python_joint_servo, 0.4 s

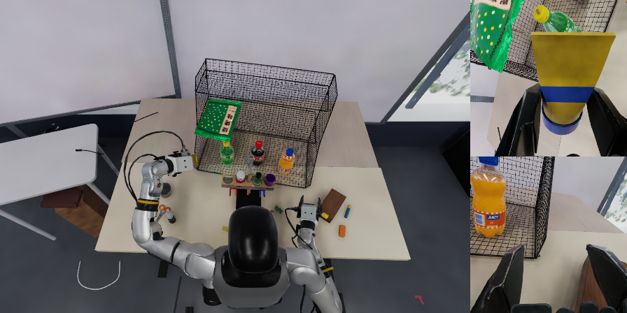R joints 26 -32 2 -44 19 17 -29, 261 -244 112, 96 -27 -11, -25 -94 22, 54. L joints -50 75 -13 9 -16 8 -70, 365 214 229, 63 -50 -60, -75 -17 -64, 35. Camera -150 38 1027, 55 1 -83, 0 -100 -1
right.servo_j([0.448, -0.564, 0.027, -0.761, 0.325, 0.289, -0.508])
right.gripper.move(0.054)
left.servo_j([-0.871, 1.315, -0.228, 0.157, -0.272, 0.139, -1.217])
left.gripper.move(0.035)

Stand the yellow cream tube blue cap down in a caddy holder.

right.servo_j([0.599, -0.235, 0.136, -0.323, 0.114, -0.397, -0.684])
right.gripper.move(0.055)
left.servo_j([-0.701, 1.091, -0.075, -0.117, -0.680, 0.601, -0.989])
left.gripper.move(0.000)
